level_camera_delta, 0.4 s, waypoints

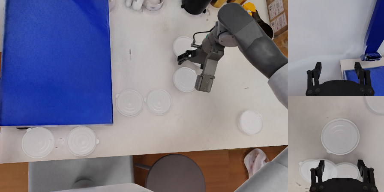R 343 789 318, 0 100 0, -99 0 13, 72. L -278 601 405, 3 28 96, 100 0 -3, 72. Camera 840, 21 95 24, 98 -22 0

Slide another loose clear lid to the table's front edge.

R504519499500510500500
